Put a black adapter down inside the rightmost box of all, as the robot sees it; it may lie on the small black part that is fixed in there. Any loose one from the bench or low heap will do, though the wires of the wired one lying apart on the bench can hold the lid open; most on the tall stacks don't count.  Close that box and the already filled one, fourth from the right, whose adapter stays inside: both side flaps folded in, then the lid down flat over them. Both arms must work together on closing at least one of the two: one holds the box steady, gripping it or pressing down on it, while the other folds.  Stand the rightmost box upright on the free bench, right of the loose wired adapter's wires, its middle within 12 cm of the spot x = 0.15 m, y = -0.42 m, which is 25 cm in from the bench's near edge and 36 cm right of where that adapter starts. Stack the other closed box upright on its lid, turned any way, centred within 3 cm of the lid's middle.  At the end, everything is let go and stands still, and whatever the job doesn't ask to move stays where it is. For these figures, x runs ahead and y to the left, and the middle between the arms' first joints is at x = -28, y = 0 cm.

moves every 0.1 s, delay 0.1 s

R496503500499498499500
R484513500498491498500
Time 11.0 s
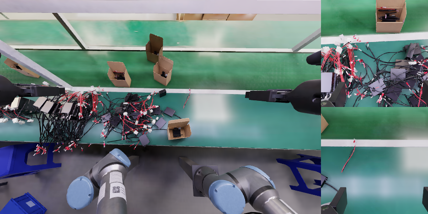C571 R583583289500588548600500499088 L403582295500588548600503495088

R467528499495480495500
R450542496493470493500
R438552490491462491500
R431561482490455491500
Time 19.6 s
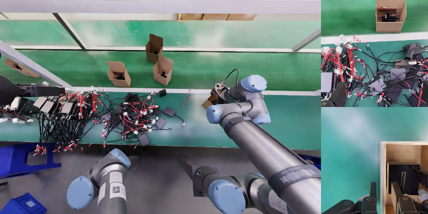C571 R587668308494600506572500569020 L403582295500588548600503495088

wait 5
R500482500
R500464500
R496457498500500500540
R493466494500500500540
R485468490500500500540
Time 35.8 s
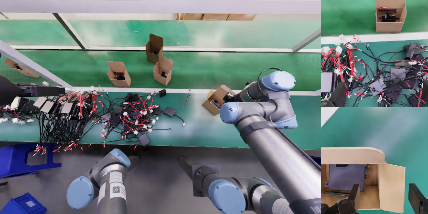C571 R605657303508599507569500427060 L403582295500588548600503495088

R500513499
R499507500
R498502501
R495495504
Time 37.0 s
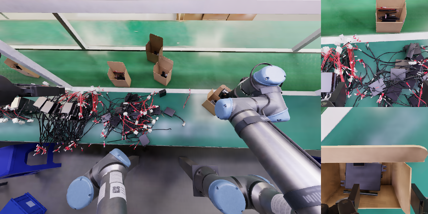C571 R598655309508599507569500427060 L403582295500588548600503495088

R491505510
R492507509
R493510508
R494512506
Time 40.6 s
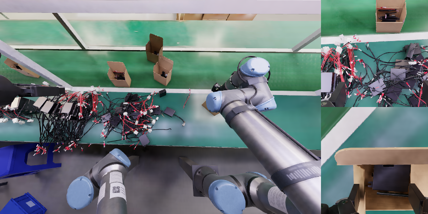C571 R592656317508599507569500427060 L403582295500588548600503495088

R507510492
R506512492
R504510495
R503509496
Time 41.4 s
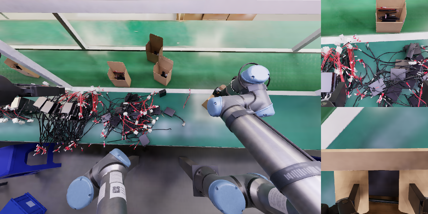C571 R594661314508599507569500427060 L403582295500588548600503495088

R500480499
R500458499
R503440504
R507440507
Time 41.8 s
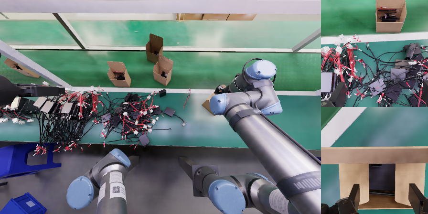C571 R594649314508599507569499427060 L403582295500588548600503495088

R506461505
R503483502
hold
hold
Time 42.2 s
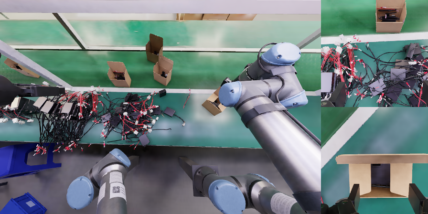C571 R596640316508599507569500427060 L403582295500588548600503495088

hold
R504499503
R508498507
R508497508
R508497508
R509496509
R512496511
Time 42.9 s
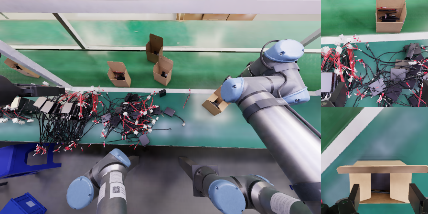C571 R600638320508599507569500427060 L403582295500588548600503495088

R512496511
R509497508
R509498509
R509500509
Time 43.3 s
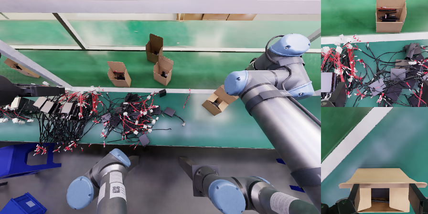C571 R603637323508599507569500427060 L403582295500588548600503495088

R512501512
R511501511
R510504510
R507507507
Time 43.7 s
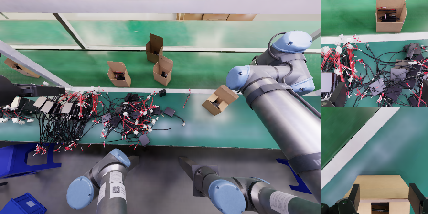C571 R607638326508599507569500427060 L403582295500588548600503495088

R504512504
R502514502
R500517500
R500517500
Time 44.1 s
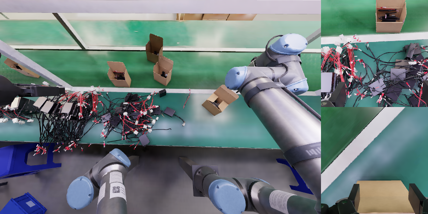C571 R608643328508599507569500427060 L403582295500588548600503495088

R497514497
R495512495
R491507491
R489502490
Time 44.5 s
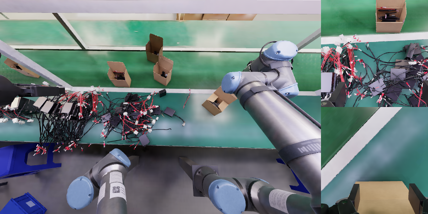C571 R607648326508599507569500427060 L403582295500588548600503495088

R487499488
R488499489
R488500489
R489502489
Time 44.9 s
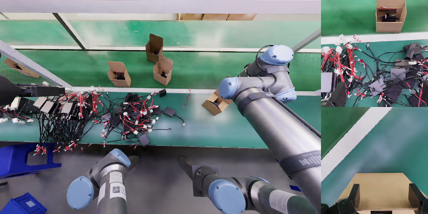C571 R602648322508599507569500427060 L403582295500588548600503495088

R488504489
R489505489
R489506490
R490508490
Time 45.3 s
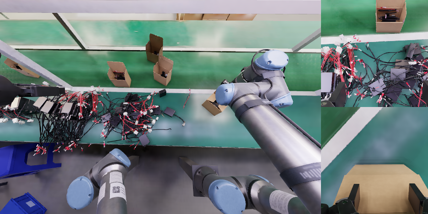C571 R598649318508599507569500427060 L403582295500588548600503495088

R491508492
R492510492
R493511493
R493512493
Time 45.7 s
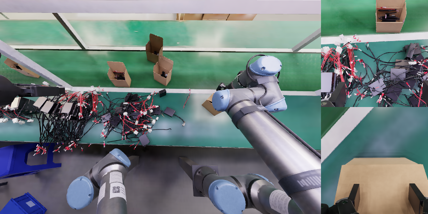C571 R595653315508599507569500427060 L403582295500588548600503495088

R494512495
R495514495
R496514496
R497512496
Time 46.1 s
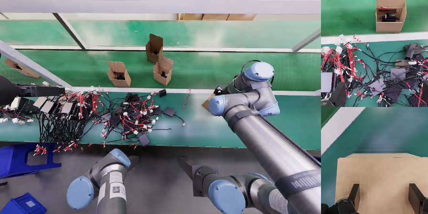C571 R593658313508599507569500427060 L403582295500588548600503495088

R498509498
R499507498
R500506499
R500503499
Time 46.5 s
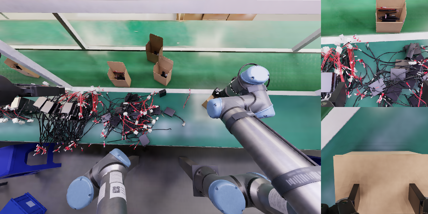C571 R593660313508599507569500427060 L403582295500588548600503495088

hold
R500484500500500500527
R500467500500500500527
R500447501500500500527
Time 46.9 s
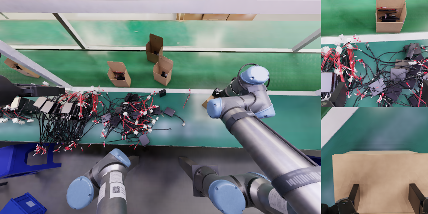C571 R593656313508599507569500427072 L403582295500588548600503495088

R500440500500500500515
R500458500
R500482500
hold
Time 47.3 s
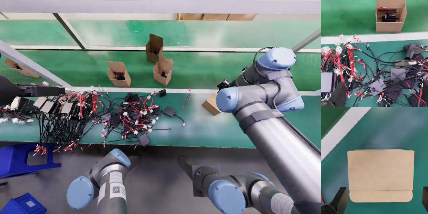C571 R593641313508599507569500427087 L403582295500588548600503495088

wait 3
R499501500
R497504501501497502500
R493507502502494504500
R489511504504489507500
R486513505505486508500
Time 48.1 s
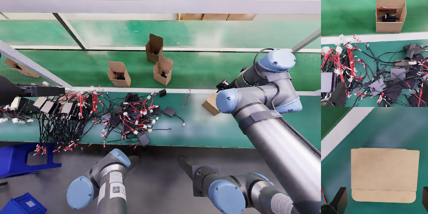C571 R591643314503600510573505432087 L403582295500588548600503495088

R483514506507483510500
R481514506509480511500
R479513506511478511500
R478512505514475511500
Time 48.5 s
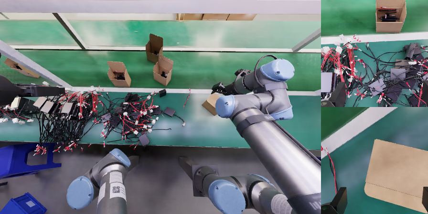C571 R583649316483596521587524457087 L403582295500588548600503495088

R477509503516474511500
R477506501519472510500
R477501498521472509500
R478497496524471507500
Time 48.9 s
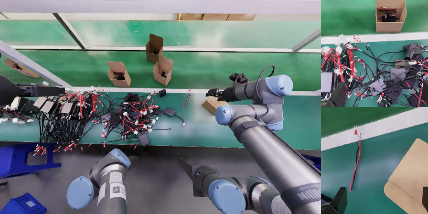C571 R575650317465588532591540492087 L403582295500588548600503495088

R478494492526471506500
R479491489527472505500
R480488485528474504500
R482485482529476502500
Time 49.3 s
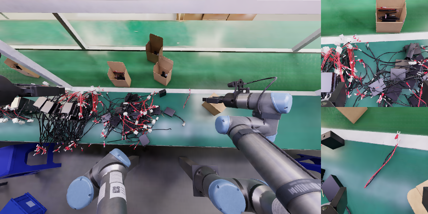C571 R568647313445572543583541538087 L403582295500588548600503495088

R483484479529477501500
R485483478528479500500
R487483478526481500500
R488484478524485499500
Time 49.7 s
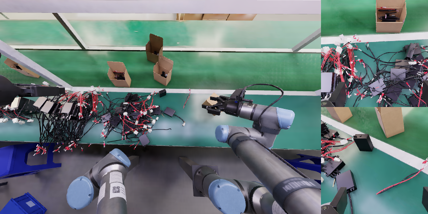C571 R562641305432554549568521571087 L403582295500588548600503495088

R490485479520487499500
R492488482517490499500
R494491486513492499500
R496495491508496499500
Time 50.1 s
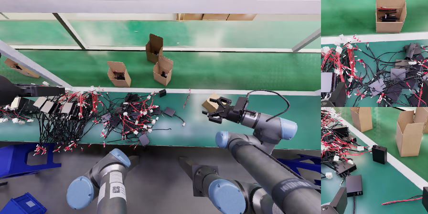C571 R559636299425543550557502582087 L403582295500588548600503495088

R498498496503498500500
hold
hold
hold
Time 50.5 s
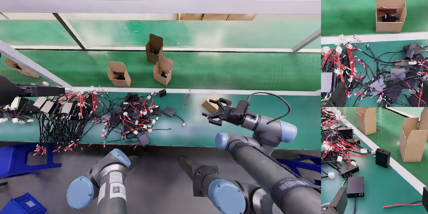C571 R558636297424542550555500583087 L403582295500588548600503495088

hold
L498501504
L492506515
L485513531499500499500
L479523548498501499500
L477533561
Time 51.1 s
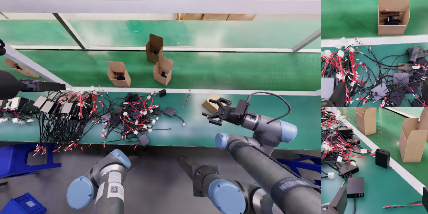C571 R558636298424542550555500583087 L398586304501588547600502495088

L479545573498501499500
L485557579498501499500
L493569582497501499500
L501576580498501500500
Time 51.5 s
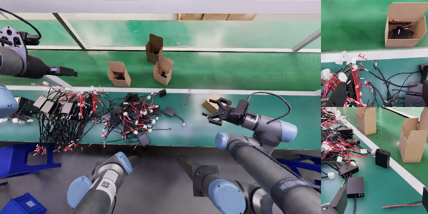C571 R558636298424542550555500583087 L392605332502589545600501493088

L510581574498501499500
L517582565498501499500
L521579554
L522570542499501500500
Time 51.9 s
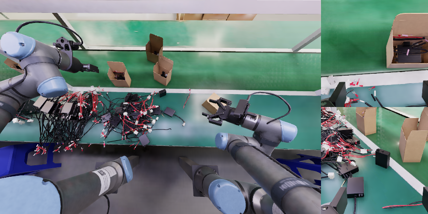C571 R558636298424542550555500583087 L397635357503590543600500492088

L519555529
L513535516
L506516507
L502505502
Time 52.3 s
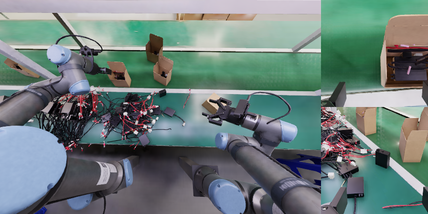C571 R558636298424542550555500583087 L402650364504590543600500491088

hold
hold
hold
L501506502499500500460
L503511504499499500460
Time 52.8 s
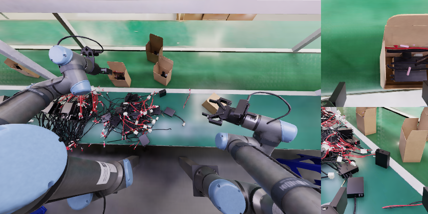C571 R558636298424542550555500583087 L403651365504591542600500491078

L503513506500499500460
L502512506500499500460
L501514506500500500472
L501513506500500500477
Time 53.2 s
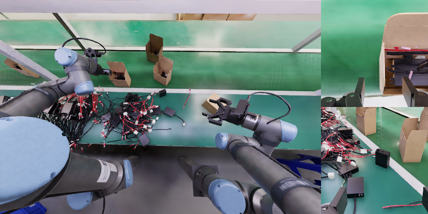C571 R558636298424542550555500583087 L403656367503591542600500492029

L501513506500500500492
L501513506
L500513506
L500513507
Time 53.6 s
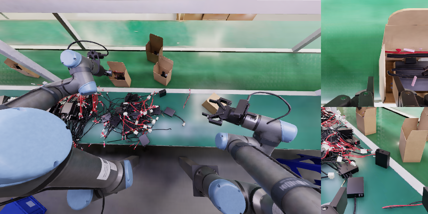C571 R558636298424542550555500583087 L404660369503591542600500492024

L500513507
L501513507
L500513506
L501514506
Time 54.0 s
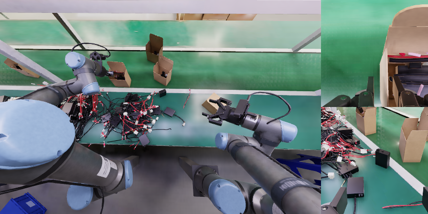C571 R558636298424542550555500583087 L404665371503591542600500492024

L500513506
L501507504500500500476
L500502502500500500476
L500500501500500500477
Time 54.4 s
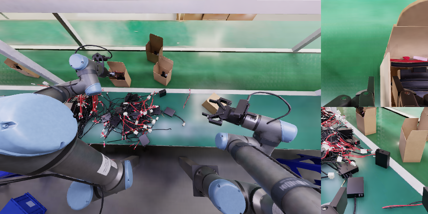C571 R558636298424542550555500583087 L404668373503591542600500492005

L500500500500500500494
L500500500
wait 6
L500494500
L500488500
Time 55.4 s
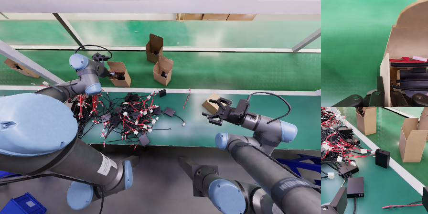C571 R558636298424542550555500583087 L404668373503591542600500492003

L503475499
L507467498
L522464492
L534466486
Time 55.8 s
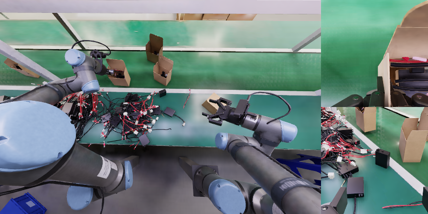C571 R558636298424542550555500583087 L407659371503591541600500492003

L542467482
L541468482
L526479489
L511491495
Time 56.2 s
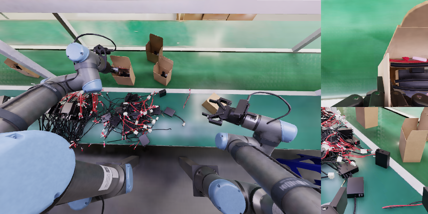C571 R558636298424542550555500583087 L421648365503591542600500492003

hold
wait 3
L509498500501501500497
L536495499500504500497
L575490494500509500497
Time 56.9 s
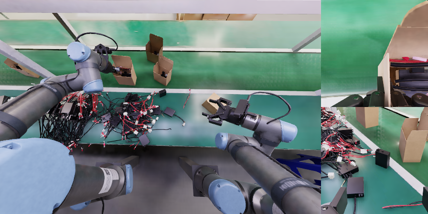C571 R558636298424542550555500583087 L425648365504591542600500491003

L611485485500514499497
L635481472500517499497
L649479457500518499497
L597485468500512499497
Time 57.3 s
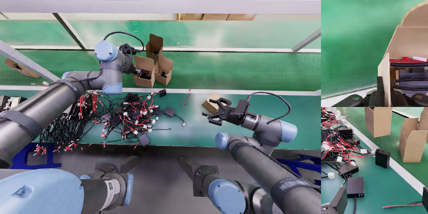C571 R558636298424542550555500583087 L470642356513591540596499471003

L596486457500512499497
L603484444500514499497
L592486449500512499497
L577486449500511499497
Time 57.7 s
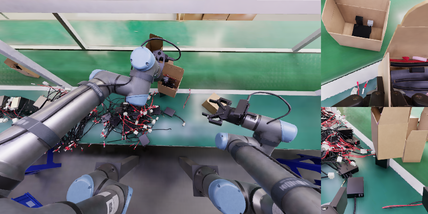C571 R558636298424542550555500583087 L507637338521591537590498456003

L572487445500511499497
L583485432500513499497
L548490456500508500497
L521494480500503500497
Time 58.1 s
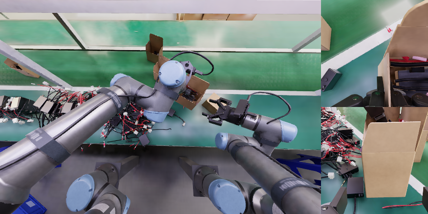C571 R558636298424542550555500583087 L530633319526591533583497445003

L505497496
hold
hold
hold
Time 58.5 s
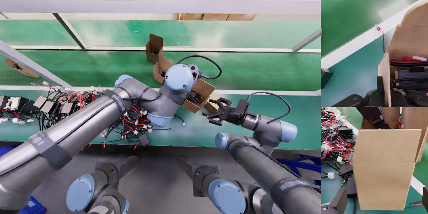C571 R558636298424542550555500583087 L532633318526591533583497444003

hold
R496501503
R492503506500501500500
R490504507
R490505506
R491505505499501500500
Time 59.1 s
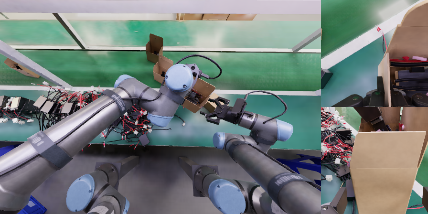C571 R555636300425542551556500583087 L532633318526591533583497444003

R491505505
R493504504
R494504504
R495503504
